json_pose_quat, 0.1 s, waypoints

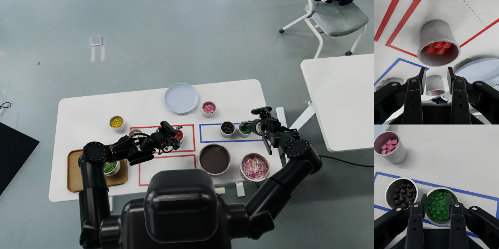R 476 -367 111, 52 20 -83, 20 -97 -10, 36. L 435 4 114, 45 -38 -81, 75 65 11, 35. Camera -36 -47 1313, 40 -1 -91, -7 -100 -2
{"right": {"position": [0.476, -0.367, 0.111], "rotation": [0.079, -0.954, -0.082, -0.279], "gripper": 0.036}, "left": {"position": [0.435, 0.004, 0.114], "rotation": [0.298, 0.411, 0.858, -0.076], "gripper": 0.035}}

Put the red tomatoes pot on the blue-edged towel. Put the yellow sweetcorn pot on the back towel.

{"right": {"position": [0.477, -0.318, 0.123], "rotation": [0.080, -0.950, -0.072, -0.294]}, "left": {"position": [0.451, 0.047, 0.123], "rotation": [0.298, 0.412, 0.857, -0.078], "gripper": 0.036}}
